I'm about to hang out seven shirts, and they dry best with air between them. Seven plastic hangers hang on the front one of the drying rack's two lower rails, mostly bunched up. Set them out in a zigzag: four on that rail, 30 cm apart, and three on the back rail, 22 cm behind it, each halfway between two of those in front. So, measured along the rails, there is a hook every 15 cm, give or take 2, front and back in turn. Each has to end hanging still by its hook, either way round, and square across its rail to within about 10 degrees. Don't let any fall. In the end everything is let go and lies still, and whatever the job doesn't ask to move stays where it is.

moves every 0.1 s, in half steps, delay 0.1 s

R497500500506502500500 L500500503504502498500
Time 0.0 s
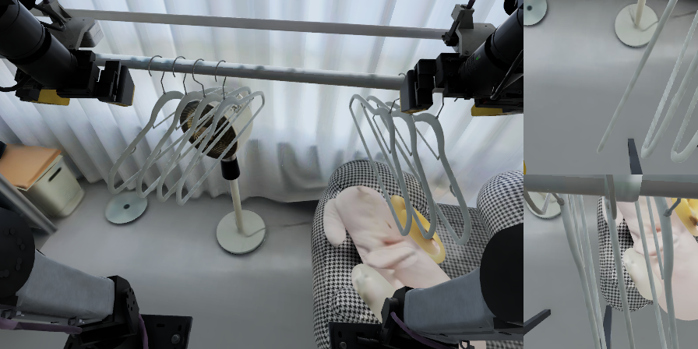C548 R571566344505589545600499491094 L430566352501588547600501495095

R496502499510502498500 L499502504508506500500
R490502499521504498493 L500502508520512499494
R486494498534508496493 L500496511530520498494
R483488501547510494491 L503488517539526496492
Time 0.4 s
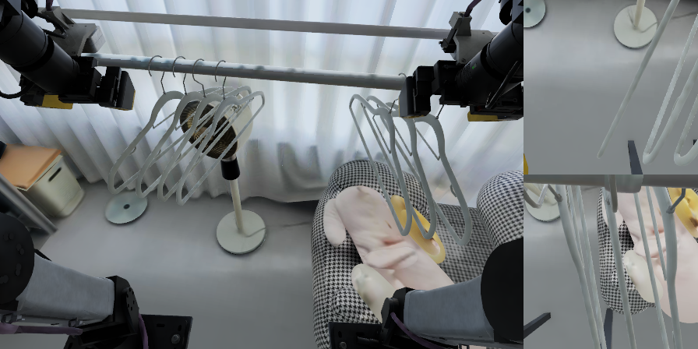C548 R570569343506587549599499490088 L429569352503587550600501493089

R483482506552512494494 L504482525547530494495
R486480515554514493491 L508482529551534493492
R489478520556514493494 L510480534551536493494
R491480522556514493492 L512476534554538493492
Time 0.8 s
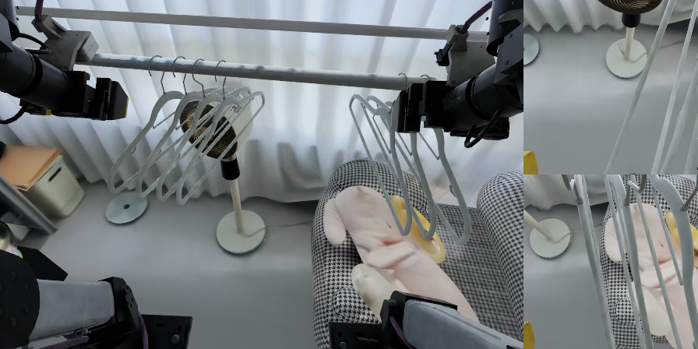C548 R566570341509576565599499488079 L428570353511578562599499484081

R492476520558516491494 L514472535555538491494
R494470519558516491491 L515474531553538490492
R494466519561518491494 L516470529555540488494
R498466517559520492492 L516468529553540487492
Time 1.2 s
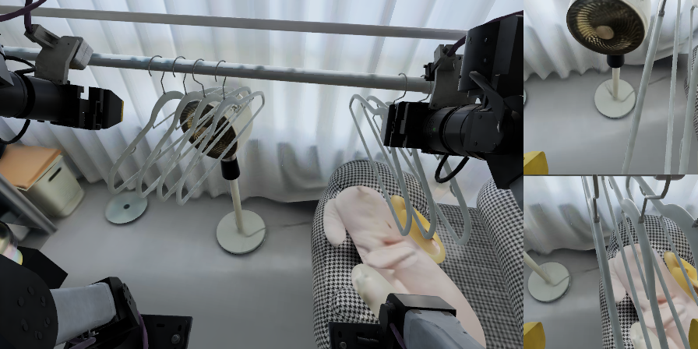C548 R562572341515556582599497484067 L427572357526561575595497470070

R498466514561520491494 L516466526555540486495
R500462511562522492491 L516466524555540486492
R502460507562522492494 L516470521553540484494
R503458506559522492492 L515470519550538481492
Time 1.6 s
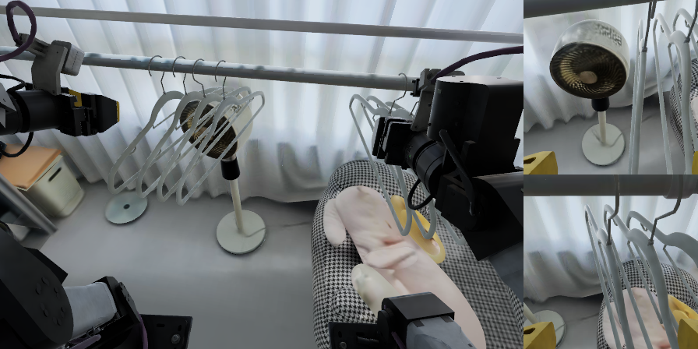C548 R558573342519537591598496481058 L428572360539544581591496458062

R504456504558522494495 L515472519549538480495
R507454501554522495494 L512470517547536479493
R508454497549520494500 L512470514546536477495
R510454495541518497500 L510468510542532479494
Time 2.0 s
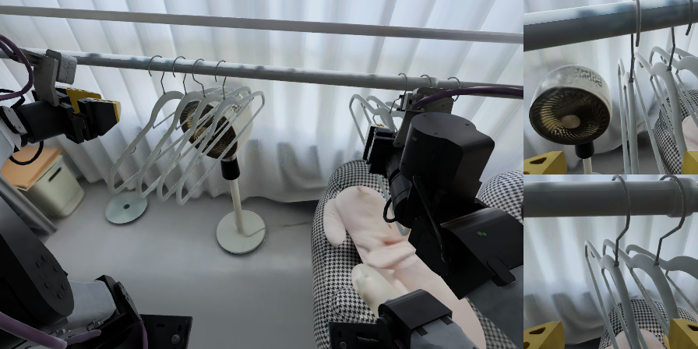C548 R556573343526514596597496475049 L428573364556520581583496444052

R511456494534514499500 L507466507538530483500
R511462494524512501500 L506464503531524488500
R511470494518508501500 L504462498525520494500
R508478494513506501500 L505466494518514498500
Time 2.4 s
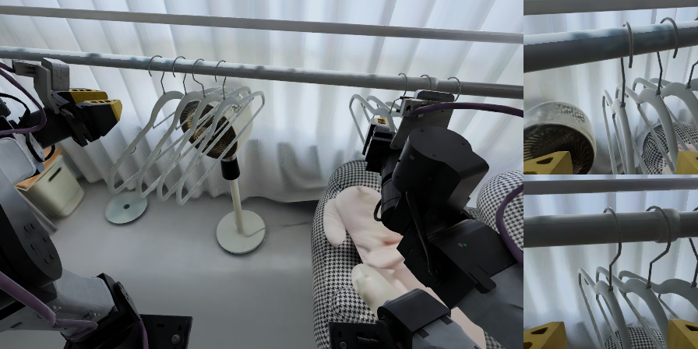C548 R556570342530503595595498470049 L429572367565503576576495435049

R507484496507504501500 L504472493513510501500
R504488496507502501500 L503482491507506501500
R504490496 L500492494
R504490496 L498498496
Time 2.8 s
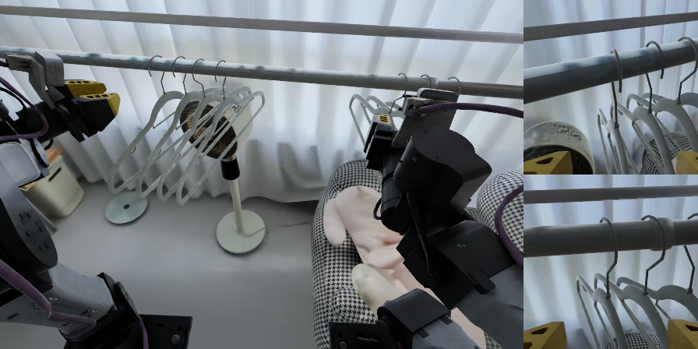C548 R557569342531501595595499469049 L430569366567499574574500433049

R503490497 L497502497
R503492497 L497502497
R501492499 L497504497
R501492499 L497504497
